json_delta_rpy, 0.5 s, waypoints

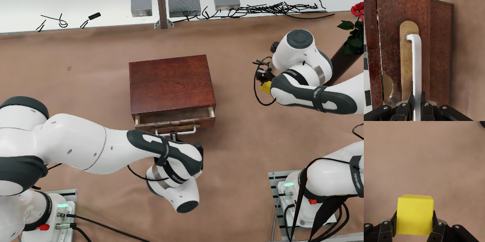R 390 -419 218, 18 -11 -98, -52 -85 0, 51. L 238 -5 150, 87 6 -49, -49 0 -87, 13. Camera -146 -16 1102, 42 -3 -91, -9 -100 -1

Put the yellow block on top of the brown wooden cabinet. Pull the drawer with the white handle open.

{"right": {"position": {"x": 11.2, "y": 75.3, "z": 26.6}, "rotation": {"roll": 0.1, "pitch": 0.7, "yaw": -1.1}, "grip": 0.13}, "left": {"position": {"x": -31.0, "y": -13.1, "z": -7.5}, "rotation": {"roll": -1.6, "pitch": 0.4, "yaw": -0.7}, "grip": 0.00}}
